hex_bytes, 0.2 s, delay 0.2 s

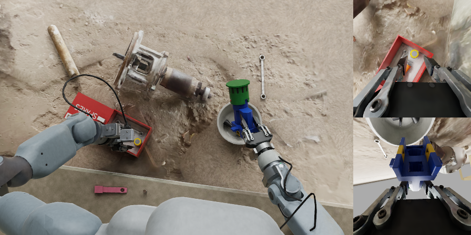R 236 1347 294, -32 35 88, -95 -16 -28, 34. L -162 1469 226, 44 90 2, 4 0 -100, 42. Camera 1551, 0 98 21, 100 0 0

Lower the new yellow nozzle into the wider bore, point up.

7E1907706857A118EDFFF7F47F986A800800800958
